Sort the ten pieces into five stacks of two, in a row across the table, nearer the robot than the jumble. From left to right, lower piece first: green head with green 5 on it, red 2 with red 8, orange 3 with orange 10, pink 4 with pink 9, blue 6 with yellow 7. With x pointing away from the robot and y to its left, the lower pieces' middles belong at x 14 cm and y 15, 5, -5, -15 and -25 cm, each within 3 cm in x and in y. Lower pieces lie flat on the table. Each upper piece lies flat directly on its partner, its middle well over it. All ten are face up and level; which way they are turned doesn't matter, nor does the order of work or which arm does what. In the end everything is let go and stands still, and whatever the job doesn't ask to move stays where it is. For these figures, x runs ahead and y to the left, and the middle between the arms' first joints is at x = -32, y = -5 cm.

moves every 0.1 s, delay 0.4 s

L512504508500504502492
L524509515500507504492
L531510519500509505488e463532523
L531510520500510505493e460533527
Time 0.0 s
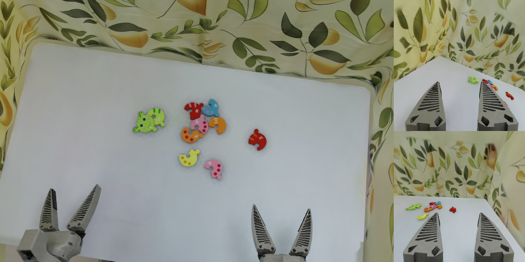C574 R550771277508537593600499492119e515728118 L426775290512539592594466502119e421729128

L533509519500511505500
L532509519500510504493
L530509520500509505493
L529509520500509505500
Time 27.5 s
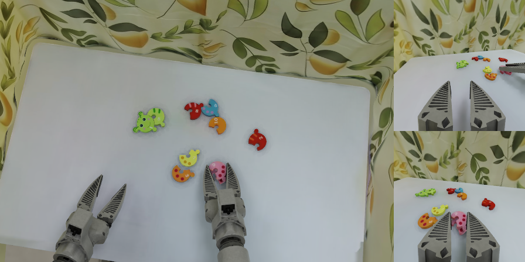C574 R513805309491553584599500511053e520764154 L443795296529549582594501466059e384741149

R499489500
R499488501
R500490499
R501491498
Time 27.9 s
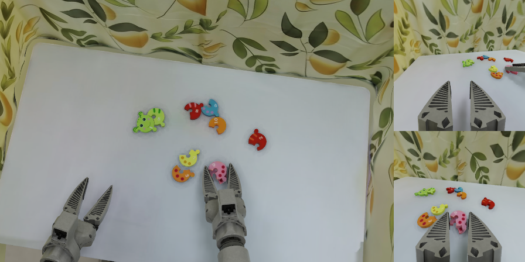C574 R514805309491554584599500511059e520764154 L436795295526549583595501469059e384737145

R500494498
R500495498
R500496497
R500495497
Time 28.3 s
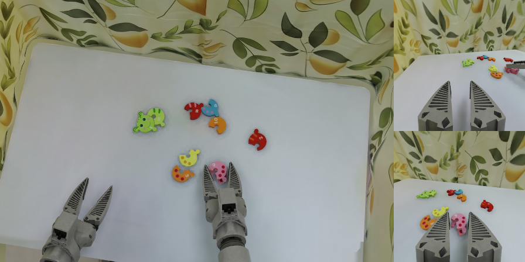C574 R514801309491553584599501511059e520764155 L436795294526549583595500469059e384737145

R500496497
R500498498
hold
hold
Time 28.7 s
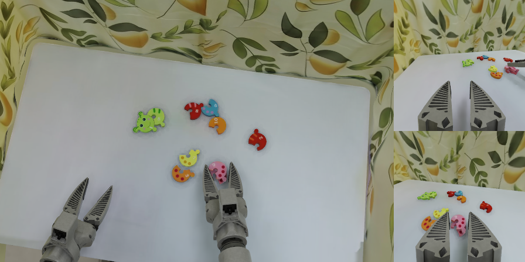C574 R514798308491553584599501511059e520764155 L436795294527549583595500469059e384737144

hold
hold
R510501505500501499500
R520501512500502499500
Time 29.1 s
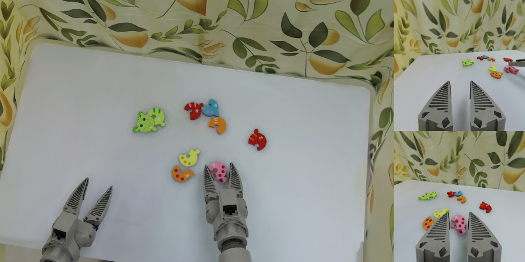C574 R514798308491553584599501511059e520764155 L436795294527549583595500469059e384737144

R528501518500503500500
R528500520500503501500
R522500517
R522500517501503501505
R524500517500503500505
R522499517500503500500
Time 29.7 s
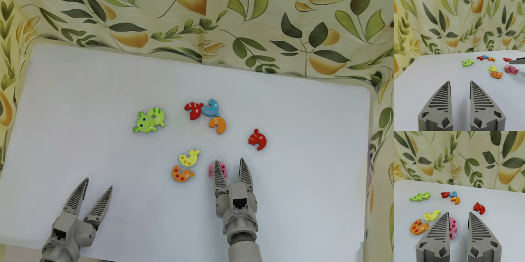C574 R523798312494554584600500508059e521766160 L436795294527549583595500469059e384737144

R512499511
R510500509
R512500508
R512500508500501501500
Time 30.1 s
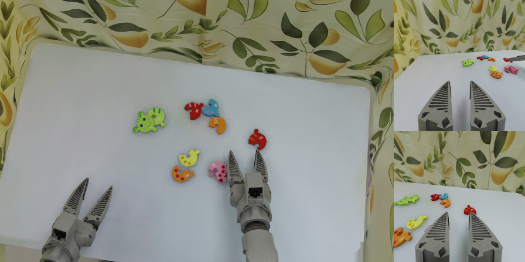C574 R533799318497554584600499504063e523769167 L436795294527549583595500469059e384737144

R509500507
R507500506500501500500
R506500505
R506500504
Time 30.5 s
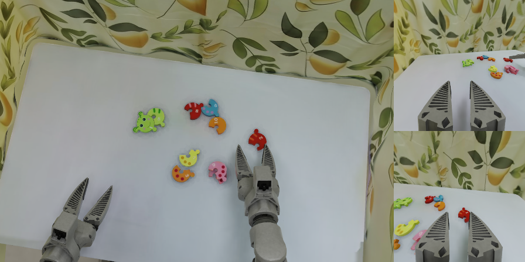C574 R538799322498554584600500502063e524770172 L436795294527549583595500469059e384737144

R506500503500501500500
R504500503
R505501503
R505501503
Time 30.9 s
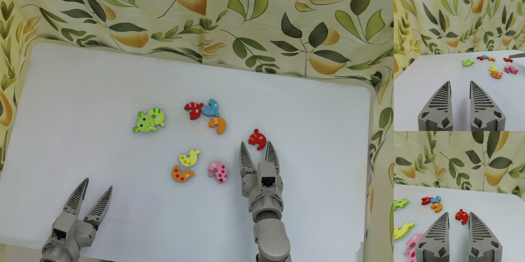C574 R540799324499554584600500502063e525770174 L436795294527549583595500469059e384737144

R502500503
R501499502e496500501
hold
hold
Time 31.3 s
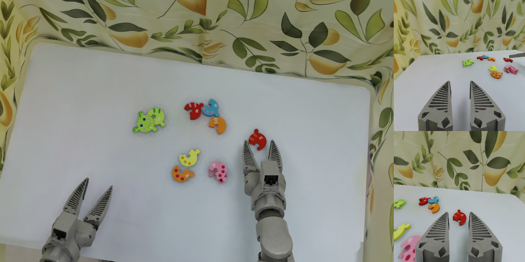C574 R542799325500554584600499501063e525771176 L436795294527549583595500469059e384737144

hold
hold
R501509506501501501500
R501518512
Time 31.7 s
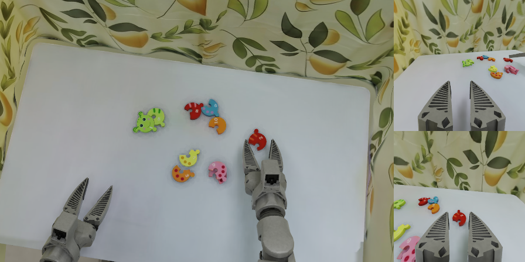C574 R542799325499554584600500501063e525771176 L436795294527549583595500469059e384737144

R501521509
R500519506
R500514503
R500510502
R500505501500501500478
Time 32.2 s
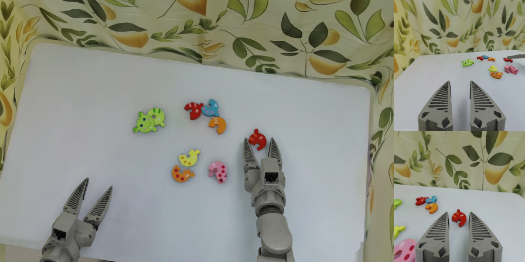C574 R543804328499553585600500501063e524771177 L436795294527549583595500469059e384737144

R500502500500501500477
R499501500500500500490
R499501500500500500493
R499500499500500500493
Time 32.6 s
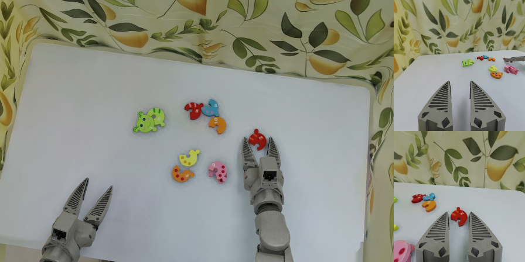C574 R543808329500553585600500500057e523771177 L436795294527549583595500469059e384737144

R499500499499500500493
R500494499499500500481
R500487500
R500474501
R500467501
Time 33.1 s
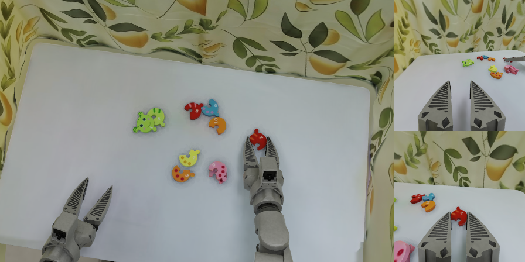C574 R543809329500553585600500500048e523770177 L436795294527549583595500469059e384737144

R500477502
R500491502
R500498500
hold
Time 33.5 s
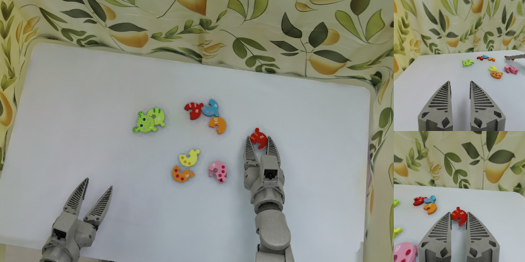C574 R543803329500554584600501499048e523771179 L436795294527549583595500469059e384737144

hold
hold
hold
hold
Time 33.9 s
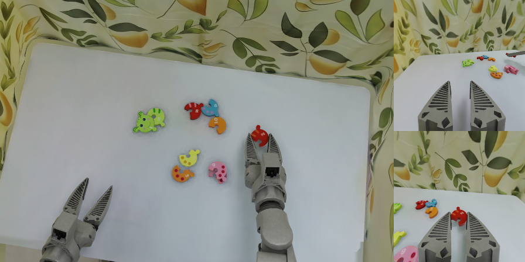C574 R543799329500554584600500499048e524771180 L436795294527549583595500469059e384737144

R485499497501497500490
R471500493501495500490
R479501494500496500490
R481501494499496499490
R471501492500495500490
R466501491500494500490
R468501490500495500490
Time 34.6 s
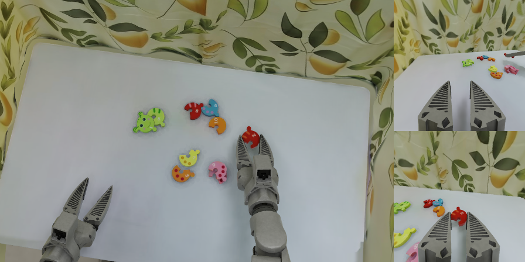C574 R536798328496553585600501504048e523771178 L436795294527549583595500469059e384737144

R468501490500495499490
R468501491500495499490
R468501492500494500490
R467500491500494500490
